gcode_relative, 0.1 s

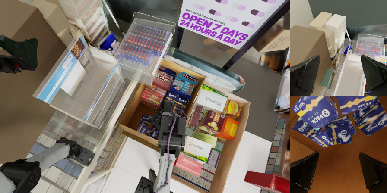R 311 -102 138, -4 0 -100, -57 -82 2, 87. L 254 314 878, 94 33 -7, 33 -94 0, 87. Camera 159 -87 1228, 27 13 -95, 43 -90 0

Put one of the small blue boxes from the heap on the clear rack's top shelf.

T1 G91 G1 X-2.2 Y-0.1 Z-5.3 A-0.1 B0.3 C0.0 S87.0
T2 G91 G1 X-1.2 Y-0.3 Z1.2 A0.3 B-0.8 C-0.1 S87.0
